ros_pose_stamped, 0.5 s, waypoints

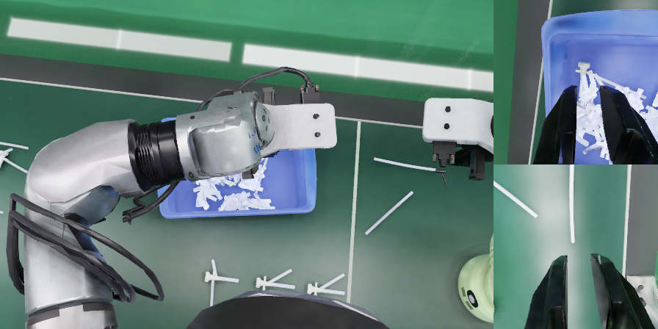R 328 -201 75, -1 19 -98, 100 -3 -1, 16. L 307 37 73, 22 -21 -95, -96 -22 -18, 17. Camera 115 38 686, 24 4 -97, 16 -99 0
right_pose: {position: {x: 0.3278, y: -0.2012, z: 0.0751}, orientation: {x: -0.715, y: -0.692, z: -0.064, w: 0.070}}
right_gripper: {position: 0.0159}
left_pose: {position: {x: 0.3073, y: 0.0375, z: 0.0726}, orientation: {x: 0.765, y: -0.626, z: 0.154, w: 0.011}}
left_gripper: {position: 0.0175}

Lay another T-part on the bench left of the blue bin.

right_pose: {position: {x: 0.3279, y: -0.2012, z: 0.0752}, orientation: {x: -0.715, y: -0.693, z: -0.064, w: 0.069}}
right_gripper: {position: 0.0161}
left_pose: {position: {x: 0.3171, y: 0.0307, z: 0.0137}, orientation: {x: 0.763, y: -0.626, z: 0.160, w: 0.004}}
left_gripper: {position: 0.0164}
